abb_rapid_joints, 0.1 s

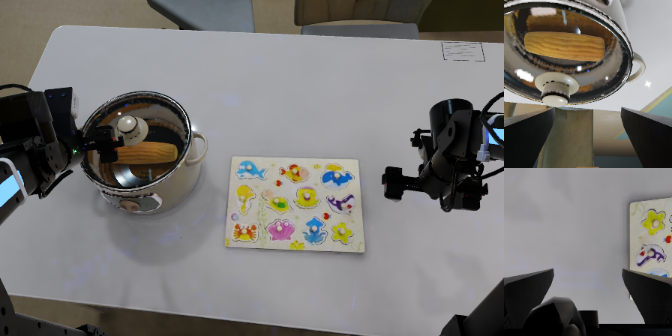R joints -5 103 52 -34 2 4, 287 -278 131, 2 0 -100, 18 98 0, 83. L joints 16 88 44 -7 10 7, 369 326 245, 61 5 -79, -9 100 0, 64. Camera -1 0 850, 46 5 -89, -1 -100 -6
T_ROB_R: MoveAbsJ [-4.6,102.7,51.9,-33.6,2.3,3.6], vmax, fine, tool0;
T_ROB_R: g_MoveTo 82.9;
T_ROB_L: MoveAbsJ [16.3,87.5,44.3,-7.3,9.9,7.2], vmax, fine, tool0;
T_ROB_L: g_MoveTo 64.3;

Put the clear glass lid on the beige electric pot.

Stop;
